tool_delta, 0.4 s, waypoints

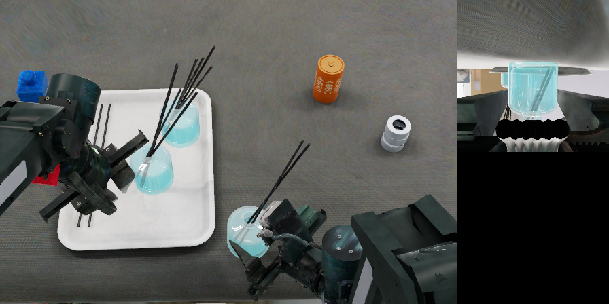R 33 835 407, -72 27 64, -66 2 -75, 68. L -159 744 422, 22 95 23, -79 32 -53, 13. Camera 879, 0 83 55, 100 0 0

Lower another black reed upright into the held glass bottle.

R504501500500502501487 L457558555486463575500
